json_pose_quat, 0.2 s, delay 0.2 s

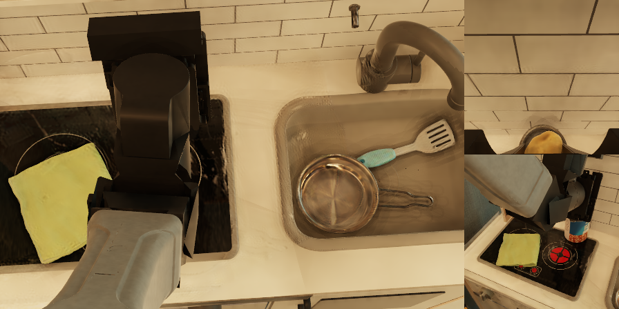R 486 -49 103, 88 0 -47, 0 -100 0, 42. Camera 180 -101 811, 29 -2 -96, -7 -100 0
{"arm": {"position": [0.486, -0.049, 0.103], "rotation": [0.001, -0.856, -0.001, -0.517], "gripper": 0.042}}

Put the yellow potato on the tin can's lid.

{"arm": {"position": [0.487, -0.049, 0.102], "rotation": [0.000, -0.854, 0.004, -0.521], "gripper": 0.000}}
